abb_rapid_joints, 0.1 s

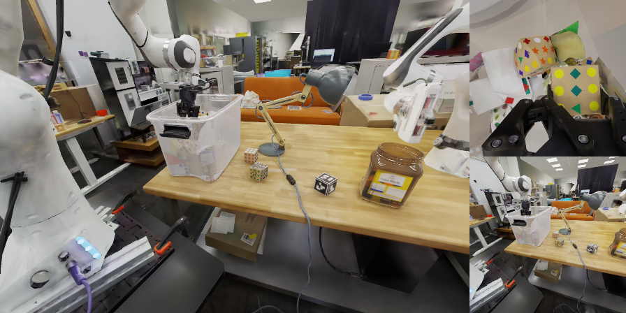R joints 8 20 9 -114 4 120 20, 514 170 206, -26 3 -96, 12 99 0, 56. Camera -3 -472 476, 70 52 -49, 57 -82 -6
MoveAbsJ [7.7,20.3,8.7,-113.7,3.6,120.2,20.0], vmax, fine, tool0;
g_MoveTo 55.8;

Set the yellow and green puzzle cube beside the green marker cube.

MoveAbsJ [7.4,19.5,8.9,-113.5,4.3,118.6,20.0], vmax, fine, tool0;
g_MoveTo 15.8;
